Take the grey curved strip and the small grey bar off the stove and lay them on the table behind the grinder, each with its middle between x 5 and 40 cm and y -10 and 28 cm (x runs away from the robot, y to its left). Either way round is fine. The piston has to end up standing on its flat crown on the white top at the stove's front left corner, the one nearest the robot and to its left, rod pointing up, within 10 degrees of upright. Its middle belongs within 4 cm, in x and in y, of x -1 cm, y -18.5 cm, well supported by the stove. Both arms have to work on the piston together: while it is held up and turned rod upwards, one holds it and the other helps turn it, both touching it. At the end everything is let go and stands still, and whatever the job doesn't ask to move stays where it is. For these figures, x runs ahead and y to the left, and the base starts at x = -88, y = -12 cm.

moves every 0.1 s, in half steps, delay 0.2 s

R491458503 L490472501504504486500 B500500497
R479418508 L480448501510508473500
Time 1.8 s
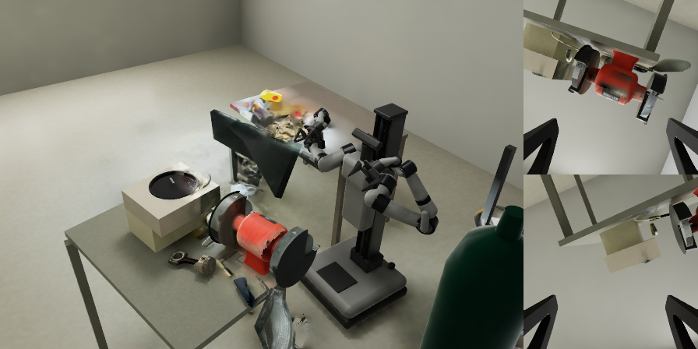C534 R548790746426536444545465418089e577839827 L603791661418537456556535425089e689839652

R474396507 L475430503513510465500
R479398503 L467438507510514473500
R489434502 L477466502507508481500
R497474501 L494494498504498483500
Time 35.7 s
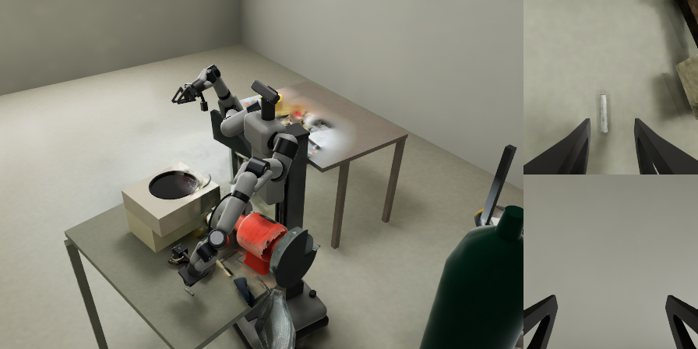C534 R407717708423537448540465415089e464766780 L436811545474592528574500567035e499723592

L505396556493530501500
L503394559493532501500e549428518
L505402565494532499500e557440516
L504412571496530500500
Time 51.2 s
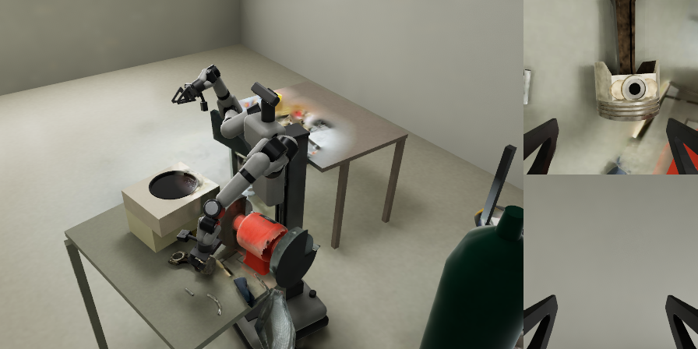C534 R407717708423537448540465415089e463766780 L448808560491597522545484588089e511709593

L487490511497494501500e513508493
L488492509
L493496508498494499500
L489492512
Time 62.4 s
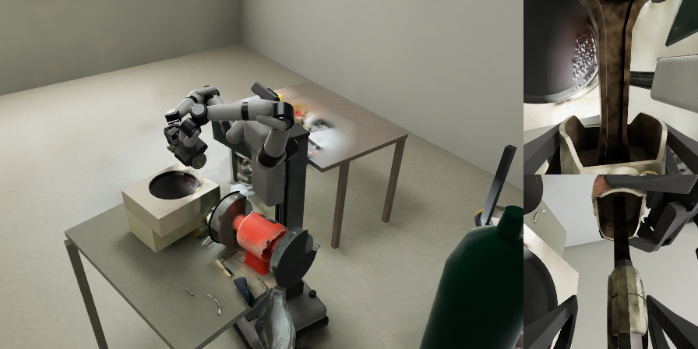C534 R417738644522512403480403484049e438738769 L436740628506587549569461561066e518685612

R503496499499500502479
R503496499499500502480
R503496499499500502480
R503496499499500502480
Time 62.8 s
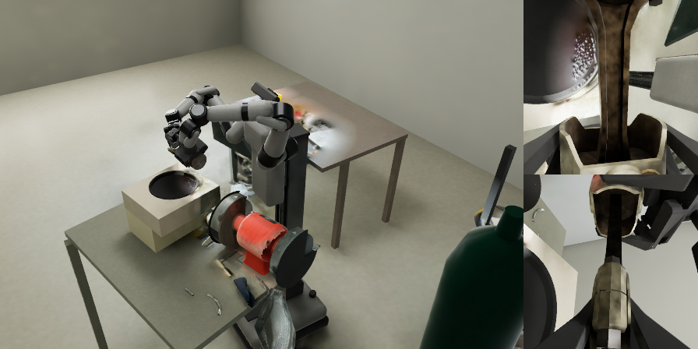C534 R417738643521512403480403484021e438737769 L437740628506587550569460561066e519686611

R501482503511498513490 L495502504514498512490
R497468505523496524490 L491502509524498523490
R494462506530496533490 L488502514531498531490
R497460505528496532490 L488500514528498532490
R500462504529496530490 L487502516529496530490
R500462504529496530490 L486500517529498530490
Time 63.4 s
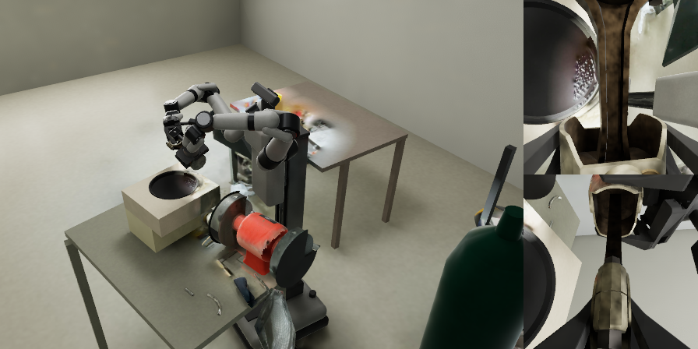C534 R416732644519532407497406467021e438731768 L435740630491576564575463555066e525694603

R499462502528496532490 L484500516529498530490
R499462502528496532490 L484498516529496530490
R502464501531496531490 L484498521531496531490
R504466500531496531490 L484496521531498531490
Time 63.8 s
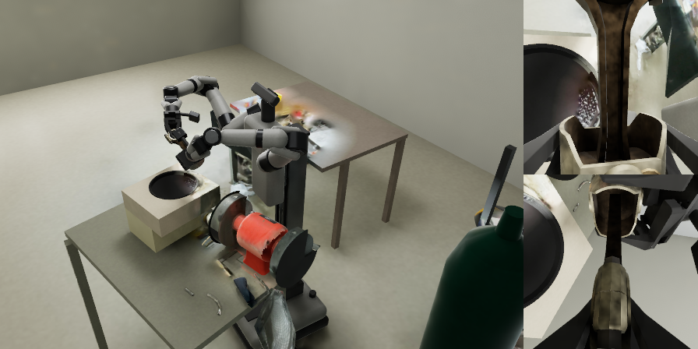C534 R415725645512553416516415449021e438721765 L432740633476558577581468550066e531706594

R505466498529496530490 L484496521529498530490
R505468498529494530490 L484494521529496530490
R508468498529494530490 L483492522529496530490
R506470497529496530490 L483492522530498528490
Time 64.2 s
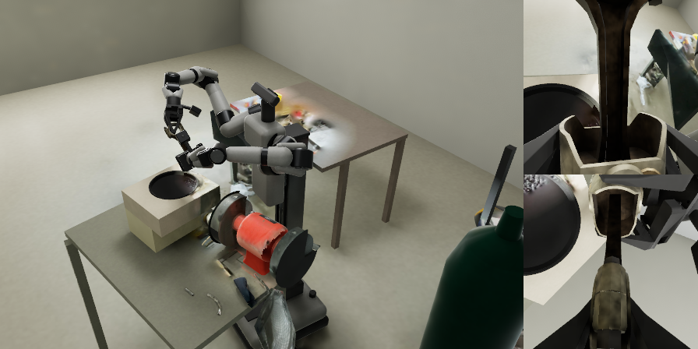C534 R415719645501570429534432434021e439710759 L429739637464535586586476546066e535717589

R509474496529496530490 L484492525530498528490
R512474495531496531490 L484492525530498528490
R512476495532496529490 L484490525532498529490
R510476494532496529490 L481488526530498528490e479536493
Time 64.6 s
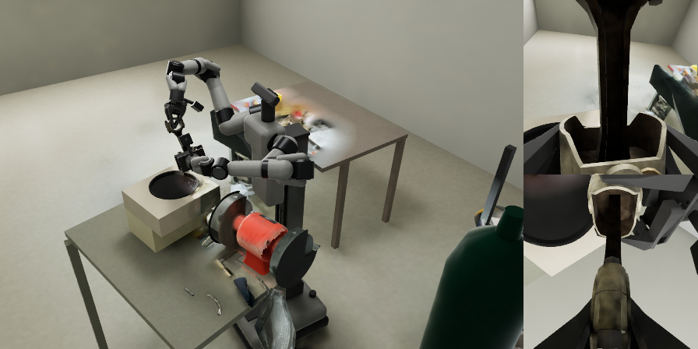C534 R416713644487581444547455424021e443698751 L425737640458509590589485543066e535725587

R512482495528496527490 L484490525528498525490e475532495
R510488494524496523490 L486494522525498521490
R508492498520496518490 L488494518520498518490
R506494501513498510490 L492496514511498509490
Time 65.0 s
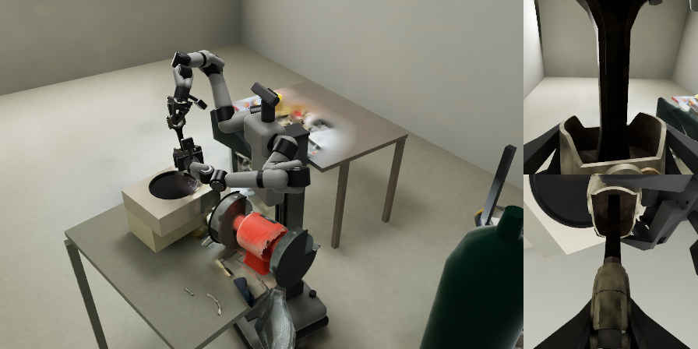C534 R417709643473586457554477419021e447690744 L422734644457487589590493543066e532731586

R506494501509498508490 L495496513509500508490
R505494498510498510490 L493492512510500510490
R505492498512498511490 L490488513513498514490
R503492499514498512490 L491490511514498512490
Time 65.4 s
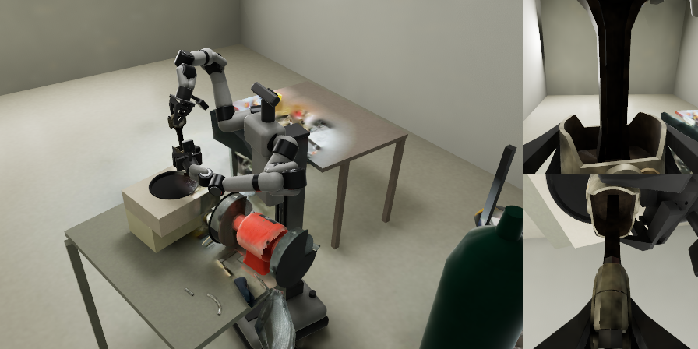C534 R418708642467587464556488418021e449686740 L421733646458476588590497543066e529732585

R504492500514498512490 L492490514514498512490
R504494500508500507490 L495494509509500508490
R503496502 L498496508e490492501
L498496503e495490502
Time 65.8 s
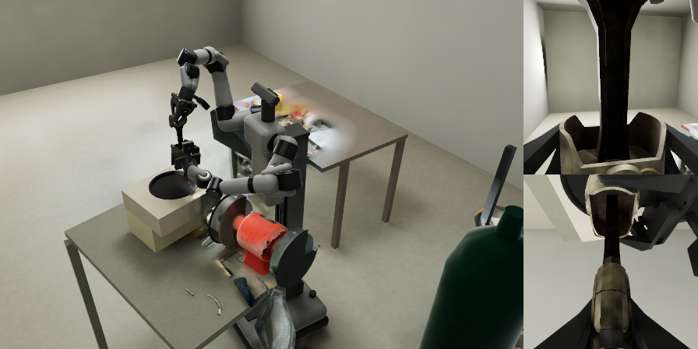C534 R419707642460587472558500418021e452684737 L419732647459466585590501543066e525733585

L500492504
L499496502
L499496502
hold
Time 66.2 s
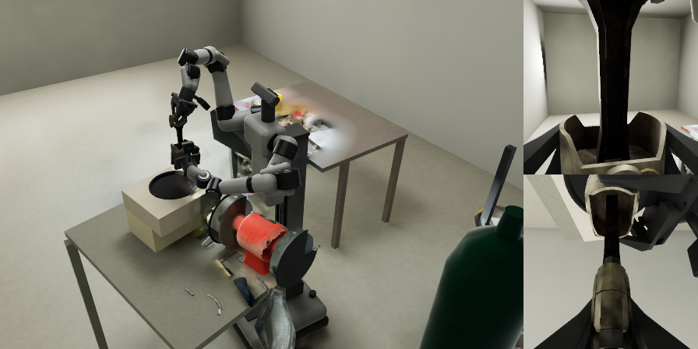C534 R419707642460587472557500418021e452683736 L419732648460466585590501543066e524733585

hold
hold
hold
hold
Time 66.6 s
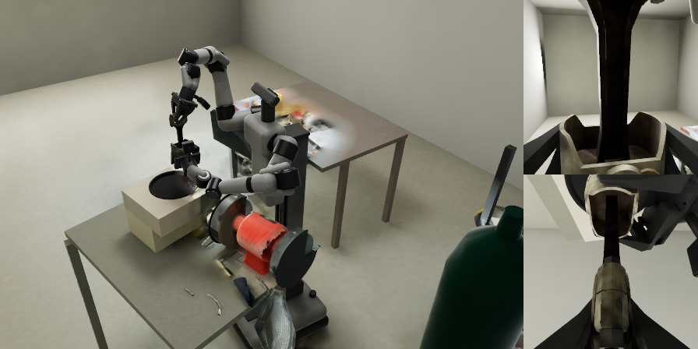C534 R419707642460587472557500418021e452683736 L420732648460465585590501543066e524732585

L498500499500498500524
L500500500500498500524
L500502500500498500523
R495498502 L503512506497502498505
R495496502 L502510505
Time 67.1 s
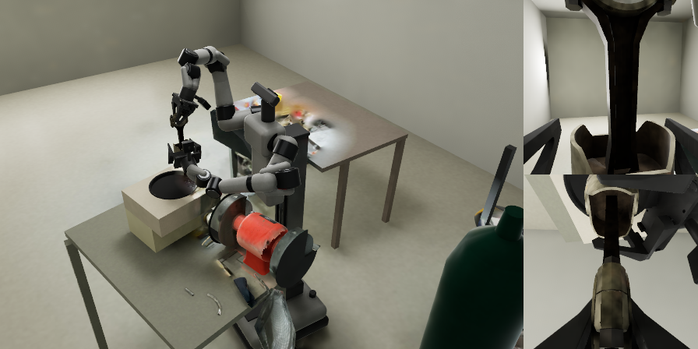C534 R420707642461588473558501419021e452683736 L419730647459464584590501544087e524732585

R496498500 L502508505
R496498500 L501508503
R496498500 L514504476
L527500448
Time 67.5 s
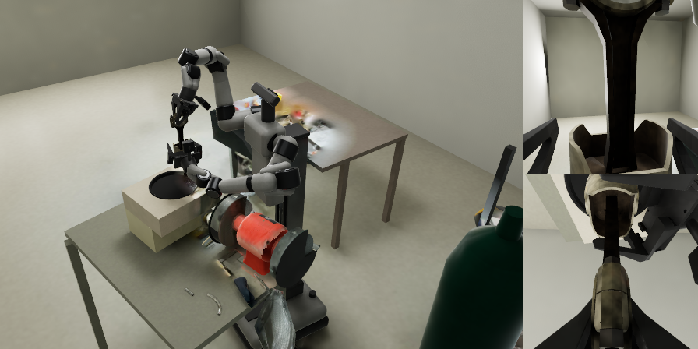C534 R420707642460588473558501418021e452683736 L419730647459464584590501544089e525732585

L523496451
L521494450
L525496443
L518494448
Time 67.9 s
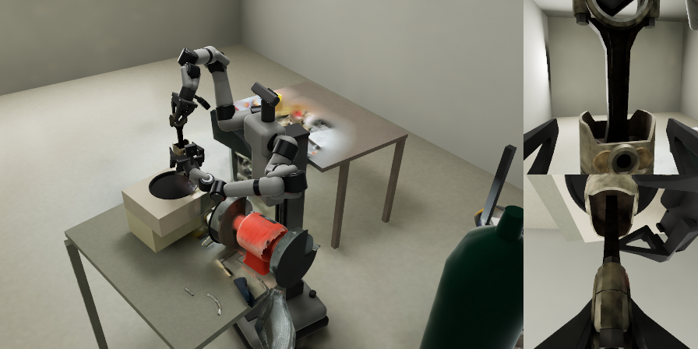C534 R419707642460587473558501418021e452683736 L423730640459465584590501544089e531735585

R524516490 L509492450e514496499
R549534482 L507494447e505488498
R553534484 L503490449
R555526483501494503490 L494482444
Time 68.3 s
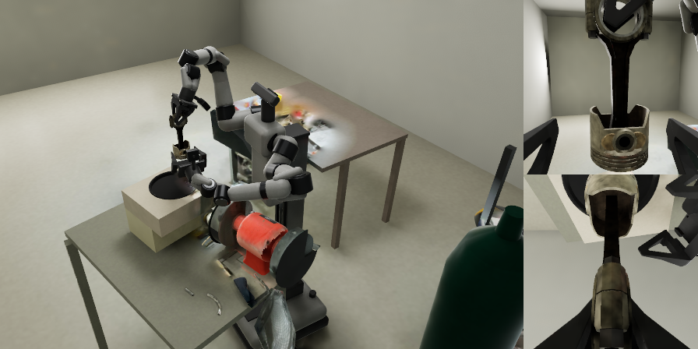C534 R422710641461588473556499417021e453683737 L425730628459466585590500544089e535736585

R554528482 L488490439
R554532482 L486492439
R551530483 L486492447
R554532482 L482492442
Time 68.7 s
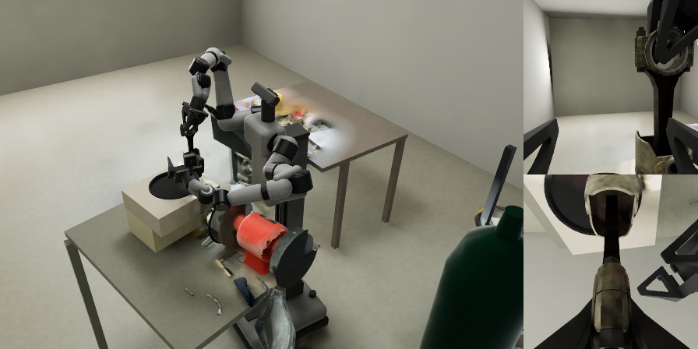C534 R432716637461587472558500418021e455682737 L424727615458465584589502545089e534735585

R557534484 L480492441
R550540484 L493502471
R540542486 L499516497504504497500
R538544489e500502488 L500510504
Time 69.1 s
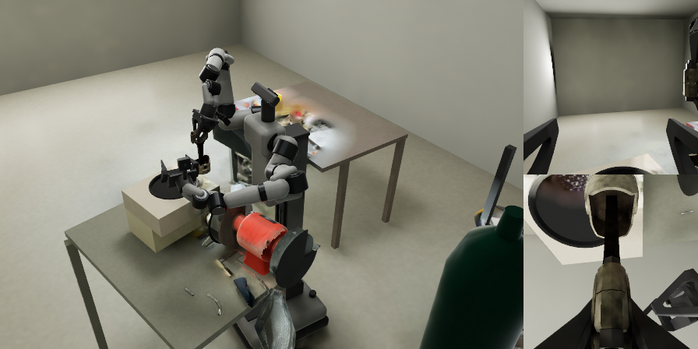C534 R440721634461587471558499418021e457681736 L421724606458465584589503545089e530736585

R524538495e492506493 L501504503
R507536499 L503498502
R498536503 L503500504
R503530502
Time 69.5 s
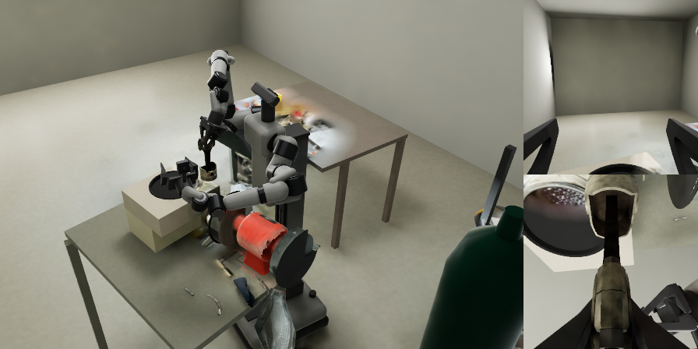C534 R445728632460587471558499418021e457681735 L421726606459465584590501544089e530738585

R506522501
R504520500
R502520501
R502518501
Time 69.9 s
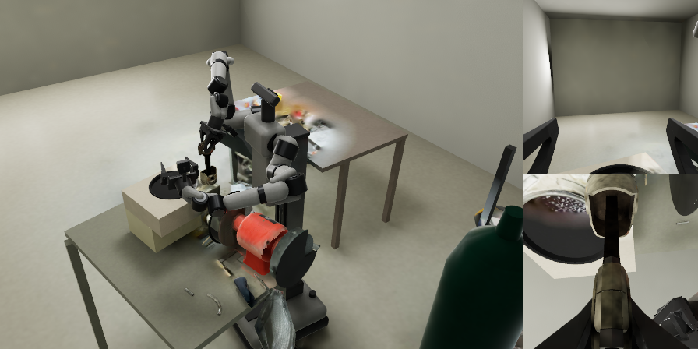C534 R445733632461587472558500418021e456681734 L421726606459465584590502544089e530738585

R503520502
R503518502e488510498
R504512500e488510498
R501508503
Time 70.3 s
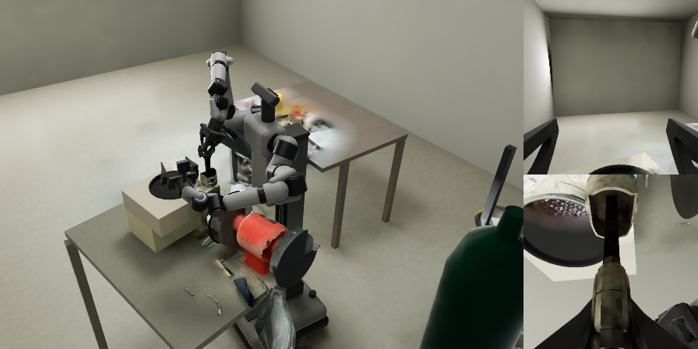C534 R445735632461587471558499419021e456682734 L421726606459465584590501544089e530738585

R496504503
hold
hold
hold
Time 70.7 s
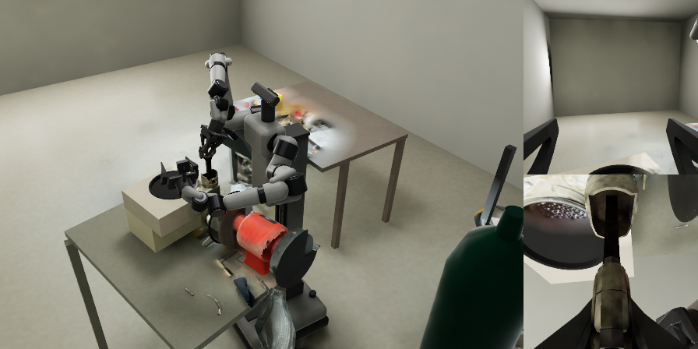C534 R446736631461587471558499419021e455683734 L421726606459465584590501544089e530738585

hold
hold
R501506503
R500510504502500501490
R500514509503500502490
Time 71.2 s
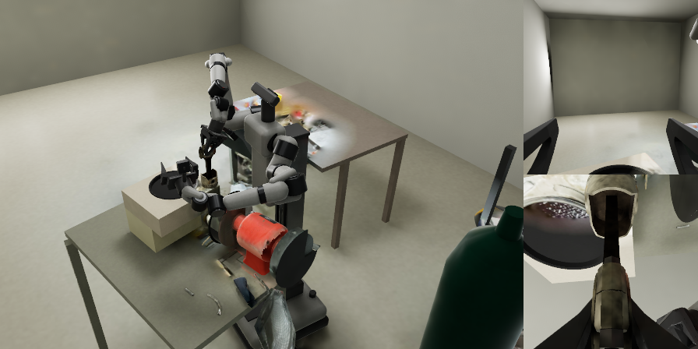C534 R446736631461587471558500419021e454683734 L421726606460465584590501544089e530738585

R501516507
R500516504
R501512503
R501514503
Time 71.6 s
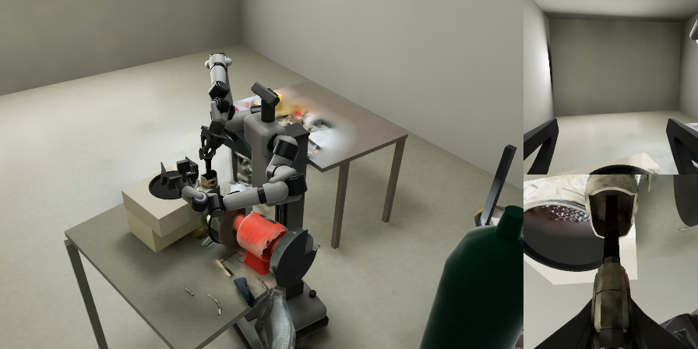C534 R446738632459587473558501419021e454683734 L421726606460465584590501544089e530738585

R502516501
R502516501
R502520501e488510498
R500500500500500500490
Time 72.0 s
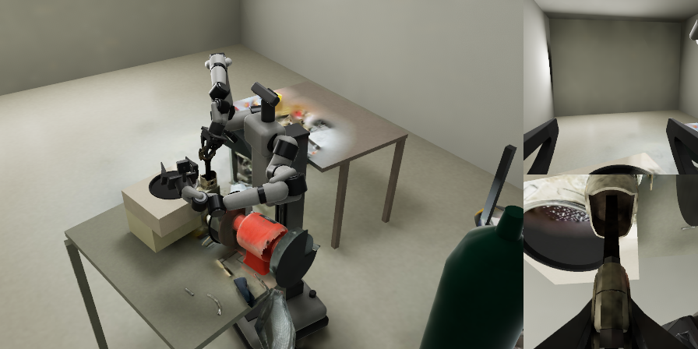C534 R445738632459587472558501418021e454683734 L421726606460465584590501544089e530738585

R500500500500500500490
hold
hold
R502502501500500500536
